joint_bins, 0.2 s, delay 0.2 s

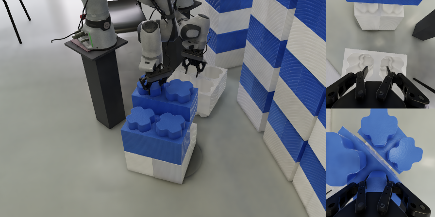R joints -9 46 20 -148 51 197 -23, 331 -280 406, -2 1 -100, -36 -93 -1, 55. L joints -79 74 25 -125 -134 139 132, 259 96 268, -3 -22 -97, -93 -35 11, 63. Camera 1208 -1091 1353, -53 52 -67, 72 69 -4

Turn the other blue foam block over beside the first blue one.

127 130 128 129 127 129 128 42 123 130 128 129 126 132 127 184
